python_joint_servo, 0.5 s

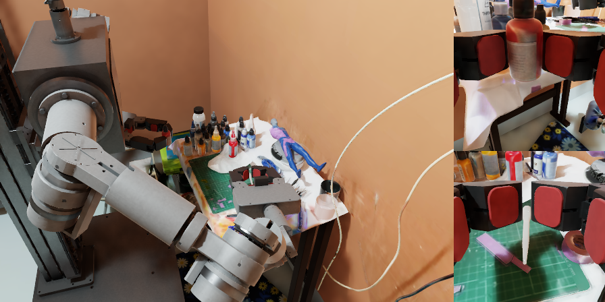R joints -30 54 143 69 32 47 -156, 472 -32 73, 14 94 -32, 99 -15 -1, 2. L joints 109 41 1 -79 120 87 -144, 233 260 50, 87 -48 -9, -48 -87 -6, 3. Camera 139 -895 884, 22 75 -62, 96 -27 0
right.servo_j([-0.518, 0.940, 2.487, 1.206, 0.564, 0.812, -2.731])
right.gripper.move(0.002)
left.servo_j([1.897, 0.718, 0.022, -1.379, 2.100, 1.523, -2.510])
left.gripper.move(0.003)

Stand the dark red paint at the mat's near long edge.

right.servo_j([-0.123, 0.743, 2.335, 1.453, 0.329, 0.612, -2.523])
right.gripper.move(0.000)
left.servo_j([1.858, 0.876, 0.112, -1.476, 2.079, 1.397, -2.260])
left.gripper.move(0.000)
